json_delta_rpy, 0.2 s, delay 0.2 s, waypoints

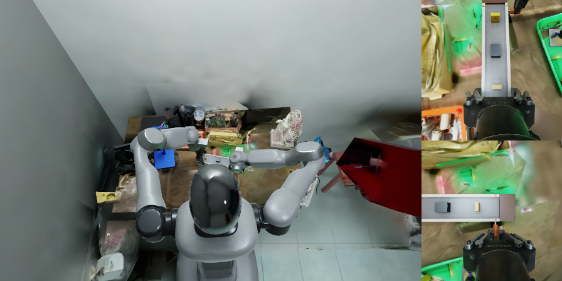R 398 -151 40, 16 -5 -99, -26 -97 0, 11. L 504 34 25, -6 -25 -97, -97 26 0, 65. Camera -193 9 1502, 49 -1 -87, -6 -100 -2

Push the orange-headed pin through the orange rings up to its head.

{"right": {"position": {"x": 11.8, "y": -2.8, "z": 0.0}, "rotation": {"roll": 0.4, "pitch": -0.6, "yaw": 0.4}, "grip": 0.00}, "left": {"position": {"x": -1.8, "y": -2.5, "z": 0.1}, "rotation": {"roll": -0.2, "pitch": -0.1, "yaw": -0.4}, "grip": 0.23}}
